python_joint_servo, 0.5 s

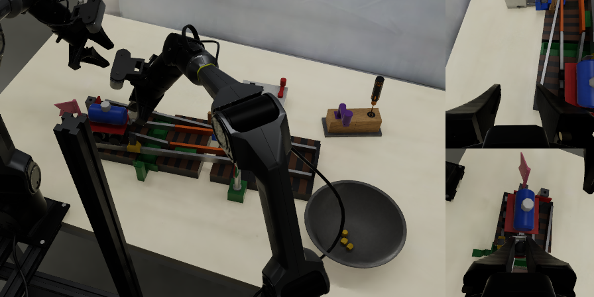R joints 46 119 -98 32 50 -74, 262 164 168, -4 58 -81, 95 27 15, 13. L joints 19 97 -70 -39 64 113, 365 298 179, 34 -49 -80, -93 -32 -20, 47. Camera -360 -317 960, 57 25 -78, 40 -92 0
right.servo_j([0.807, 2.071, -1.705, 0.564, 0.877, -1.294])
right.gripper.move(0.013)
left.servo_j([0.328, 1.698, -1.220, -0.682, 1.117, 1.981])
left.gripper.move(0.047)

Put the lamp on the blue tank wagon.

right.servo_j([0.766, 2.188, -1.861, 0.644, 1.006, -1.267])
right.gripper.move(0.000)
left.gripper.move(0.048)
